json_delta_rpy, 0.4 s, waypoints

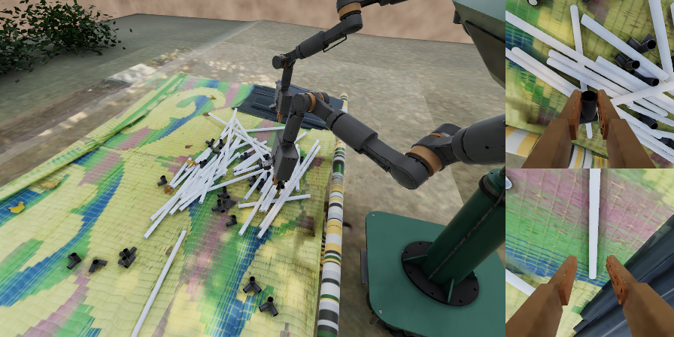R 565 -436 63, 9 4 -100, 42 -91 0, 27. L 475 48 99, 18 7 -98, 36 -93 -1, 13. Camera 366 661 668, 22 -73 -64, -96 -29 0

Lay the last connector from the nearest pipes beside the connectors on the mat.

{"right": {"position": {"x": 0.0, "y": 0.1, "z": 0.1}, "rotation": {"roll": 0.0, "pitch": 0.1, "yaw": 0.1}, "grip": 0.36}, "left": {"position": {"x": -10.7, "y": 138.9, "z": -41.5}, "rotation": {"roll": 20.6, "pitch": 4.9, "yaw": -18.0}, "grip": 0.10}}
